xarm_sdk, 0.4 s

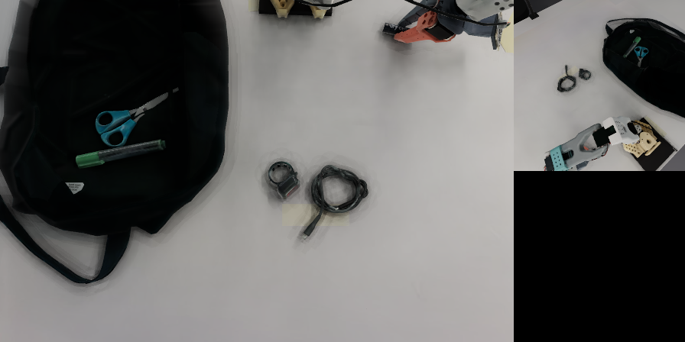R 51 148 13, -15 -49 -86, -98 20 5, 14. Camera 380 -23 534, -20 -5 -98, -6 100 -4
arm.set_servo_cartesian([51.1, 148.3, 13.1, 176.4, -30.3, -99.8])
arm.set_gripper_position(84)

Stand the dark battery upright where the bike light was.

arm.set_servo_cartesian([53.3, 152.3, 34.3, 176.9, -27.1, -100.1])
arm.set_gripper_position(0)
